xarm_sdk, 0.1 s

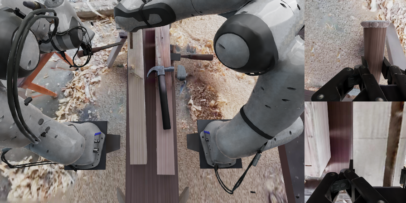R 524 77 132, 8 -1 -100, -2 100 -1, 66. L 449 326 44, -1 0 -100, 97 23 -1, 29. Camera -11 -13 888, 21 1 -98, -1 -100 -1
right.set_servo_cartesian([524.1, 76.8, 132.4, -179.5, 4.3, -178.6])
right.set_gripper_position(636)
left.set_servo_cartesian([448.7, 326.4, 44.0, -179.6, -0.3, 103.4])
left.set_gripper_position(279)

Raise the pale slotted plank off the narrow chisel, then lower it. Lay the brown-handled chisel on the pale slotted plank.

right.set_servo_cartesian([521.5, 79.6, 106.7, -180.1, 2.5, -178.6])
right.set_gripper_position(247)
left.set_servo_cartesian([447.1, 322.5, 76.8, -180.0, -0.1, 116.3])
left.set_gripper_position(3)
